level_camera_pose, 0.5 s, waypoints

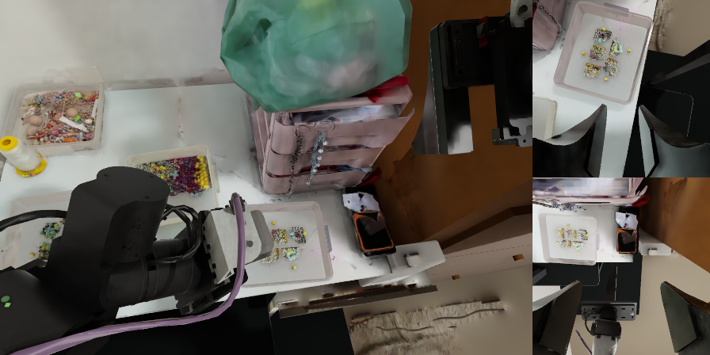R 220 244 189, -7 87 49, 99 -2 16, 87. L -11 432 97, 75 59 28, 35 1 -94, 35. Camera 564, 7 88 47, 100 -8 0
R555561297493587549599498516087 L497608274575559528535501406035

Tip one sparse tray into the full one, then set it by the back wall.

L510615273586550512513502401034
